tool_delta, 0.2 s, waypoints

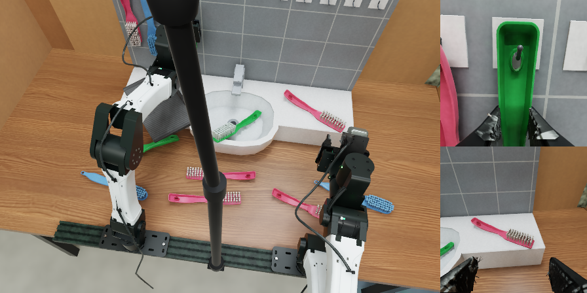R 302 695 428, 23 25 94, 97 1 -24, 57. L -96 591 814, 18 -17 97, 98 0 -18, 26. Camera 981, 0 86 51, 100 0 0

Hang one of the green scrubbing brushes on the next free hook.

R500500500500500500499 L501500500500499500518
